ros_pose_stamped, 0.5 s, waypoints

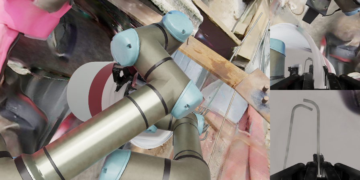R 521 319 91, -15 72 -68, -29 63 72, 6. L 466 193 380, -37 30 -88, -26 87 41, 21. Camera 189 -23 1242, 32 19 -93, 52 -85 0
right_pose: {position: {x: 0.5212, y: 0.3194, z: 0.0909}, orientation: {x: 0.167, y: -0.902, z: -0.399, w: 0.010}}
right_gripper: {position: 0.0060}
left_pose: {position: {x: 0.4662, y: 0.1928, z: 0.3802}, orientation: {x: 0.170, y: -0.954, z: -0.187, w: 0.159}}
left_gripper: {position: 0.0212}

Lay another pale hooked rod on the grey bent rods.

right_pose: {position: {x: 0.5224, y: 0.2977, z: 0.1103}, orientation: {x: 0.164, y: -0.902, z: -0.400, w: 0.010}}
right_gripper: {position: 0.0000}
left_pose: {position: {x: 0.4660, y: 0.1928, z: 0.3801}, orientation: {x: 0.170, y: -0.954, z: -0.187, w: 0.159}}
left_gripper: {position: 0.0003}
